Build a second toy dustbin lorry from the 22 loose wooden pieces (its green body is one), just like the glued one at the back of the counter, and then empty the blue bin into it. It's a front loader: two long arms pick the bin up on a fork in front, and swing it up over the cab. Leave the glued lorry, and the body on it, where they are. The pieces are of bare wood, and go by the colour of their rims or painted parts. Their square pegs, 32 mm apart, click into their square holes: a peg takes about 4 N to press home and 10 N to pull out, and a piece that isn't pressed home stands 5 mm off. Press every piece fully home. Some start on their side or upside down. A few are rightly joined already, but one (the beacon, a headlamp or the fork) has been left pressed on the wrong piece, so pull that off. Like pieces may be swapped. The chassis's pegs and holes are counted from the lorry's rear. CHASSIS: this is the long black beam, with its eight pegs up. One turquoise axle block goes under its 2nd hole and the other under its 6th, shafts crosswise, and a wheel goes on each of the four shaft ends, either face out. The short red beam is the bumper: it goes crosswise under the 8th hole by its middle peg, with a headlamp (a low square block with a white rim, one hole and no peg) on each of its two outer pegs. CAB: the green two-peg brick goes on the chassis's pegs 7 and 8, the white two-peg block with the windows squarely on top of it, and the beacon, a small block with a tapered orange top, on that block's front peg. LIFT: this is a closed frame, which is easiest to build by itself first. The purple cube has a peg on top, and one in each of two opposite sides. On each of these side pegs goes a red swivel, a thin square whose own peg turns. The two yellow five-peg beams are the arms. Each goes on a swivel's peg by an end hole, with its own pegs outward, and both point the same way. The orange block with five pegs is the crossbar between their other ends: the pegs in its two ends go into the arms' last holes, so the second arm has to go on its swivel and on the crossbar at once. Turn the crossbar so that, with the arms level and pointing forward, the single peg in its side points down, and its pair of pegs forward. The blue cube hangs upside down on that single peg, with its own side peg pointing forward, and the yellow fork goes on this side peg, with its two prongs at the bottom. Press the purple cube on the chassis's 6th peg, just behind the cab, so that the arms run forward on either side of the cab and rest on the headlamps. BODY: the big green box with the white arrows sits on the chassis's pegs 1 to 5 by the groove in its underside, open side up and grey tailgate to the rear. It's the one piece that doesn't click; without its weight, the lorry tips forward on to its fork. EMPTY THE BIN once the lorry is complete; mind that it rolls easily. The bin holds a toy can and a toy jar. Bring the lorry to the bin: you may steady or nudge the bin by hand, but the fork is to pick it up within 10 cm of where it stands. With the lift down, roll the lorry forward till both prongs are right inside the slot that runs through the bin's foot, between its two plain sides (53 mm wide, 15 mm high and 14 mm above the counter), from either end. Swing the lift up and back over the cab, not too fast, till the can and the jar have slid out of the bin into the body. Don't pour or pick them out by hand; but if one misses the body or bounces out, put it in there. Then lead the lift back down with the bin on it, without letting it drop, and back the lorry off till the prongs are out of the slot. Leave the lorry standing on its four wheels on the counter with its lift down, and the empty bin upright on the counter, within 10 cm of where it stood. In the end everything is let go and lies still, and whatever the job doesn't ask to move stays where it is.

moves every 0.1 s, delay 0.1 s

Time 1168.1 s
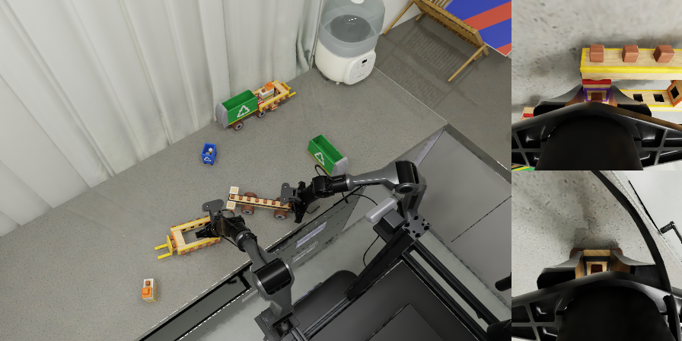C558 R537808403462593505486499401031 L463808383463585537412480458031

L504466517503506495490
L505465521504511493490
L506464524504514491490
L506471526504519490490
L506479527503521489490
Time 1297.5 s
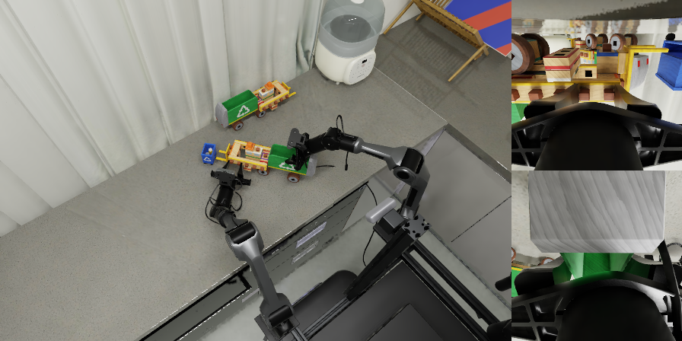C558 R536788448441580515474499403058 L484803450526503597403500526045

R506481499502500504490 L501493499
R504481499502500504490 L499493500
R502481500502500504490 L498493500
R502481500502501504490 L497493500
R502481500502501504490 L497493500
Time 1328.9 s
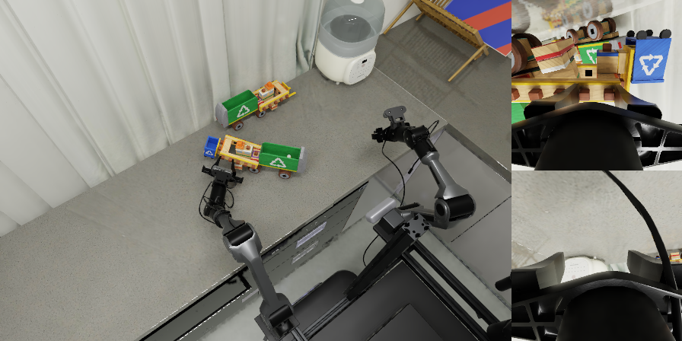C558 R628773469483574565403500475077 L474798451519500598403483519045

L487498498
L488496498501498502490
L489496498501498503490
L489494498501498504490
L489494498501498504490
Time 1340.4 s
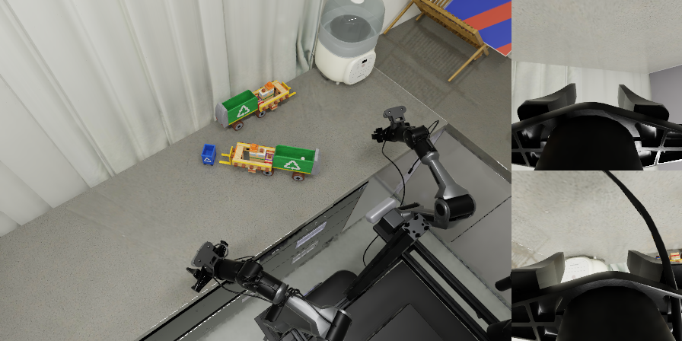C558 R628773469483574565403500475077 L457766335425555536455498410054

L488518486492493487500
L489520490492495488500
L490521491493495487500
L490521491493495486500
L490521491493495485500
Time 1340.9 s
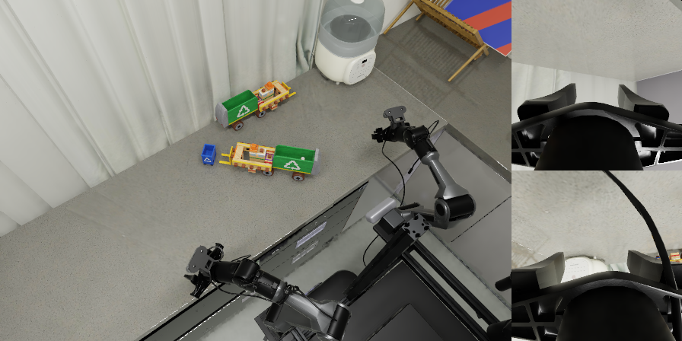C558 R628773469483574565403500475077 L456764330426561530463500407054

L490521491492496484500
L491521491492496484500
L492521493493497486500
L493523496493498489500
L493522497493500491500
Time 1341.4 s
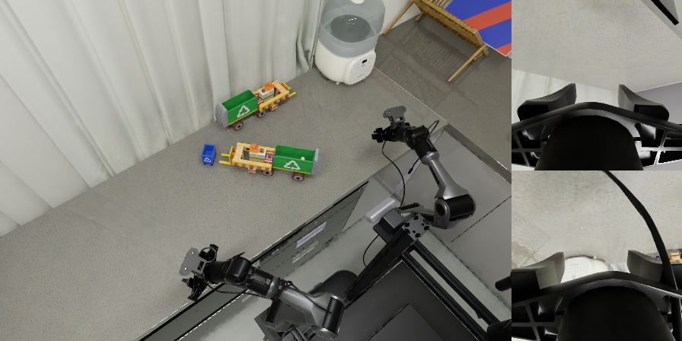C558 R628773469483574565403500475077 L454765328431568525468503405054

L493522498493500491500
L493522498494500491500
L493522498494500492500
L495519499494500493500
L497513499496500495500
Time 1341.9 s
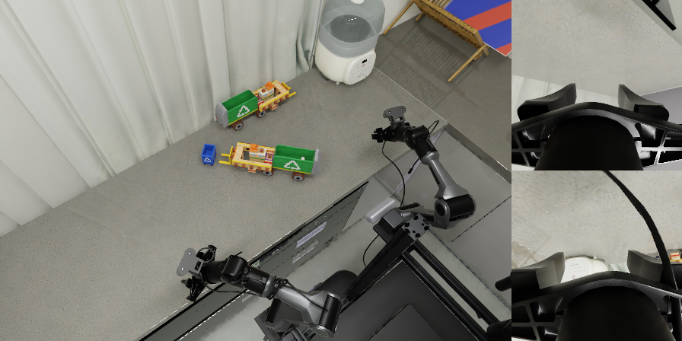C558 R628773469483574565403500475077 L453768328435572523468502405054

L499508499497500497500
L500503499
hold
hold
hold
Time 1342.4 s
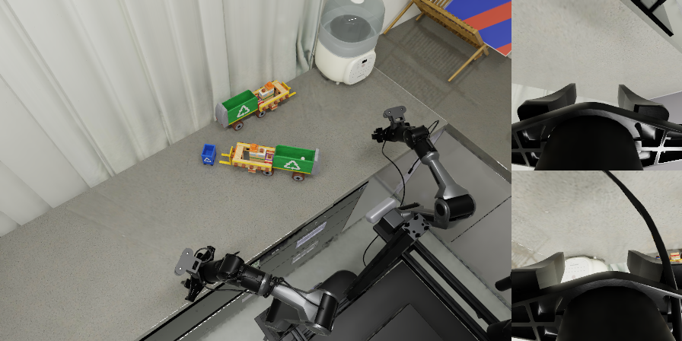C558 R628773469483574565403500475077 L453770328437575521468500405054

hold
hold
hold
hold
hold
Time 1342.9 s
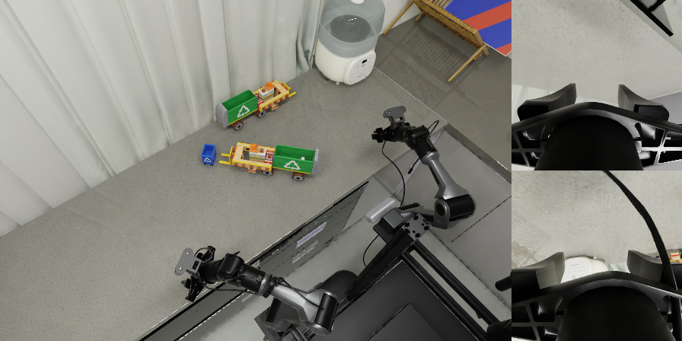C558 R628773469483574565403500475077 L453770328437575521468499405054

hold
hold
hold
hold
hold
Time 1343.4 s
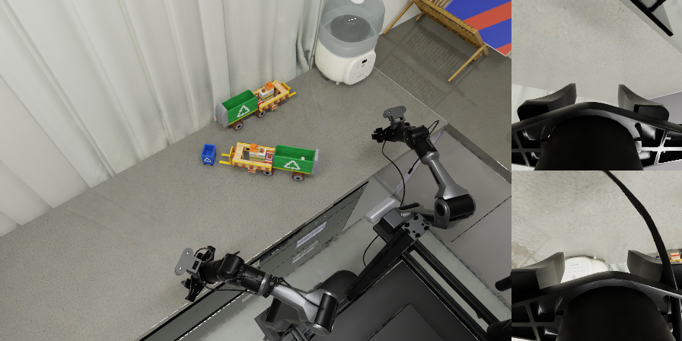C558 R628773469483574565403500475077 L453770328437575521468500405054

done
